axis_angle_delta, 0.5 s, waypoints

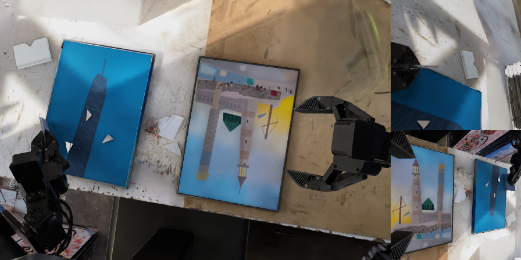R 226 -275 209, 2 67 -74, 100 -2 0, 103. L 163 263 67, 65 46 -60, 35 -89 -29, 5. Camera 188 -178 850, 5 11 -99, 14 -98 -10

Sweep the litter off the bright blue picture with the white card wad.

right position: 0.0 0.0 0.0; rotation: -0.89 0.30 -0.35 0.1
left position: 2.1 -5.3 0.1; rotation: 0.03 0.00 -1.00 8.4; gripper: 0.0
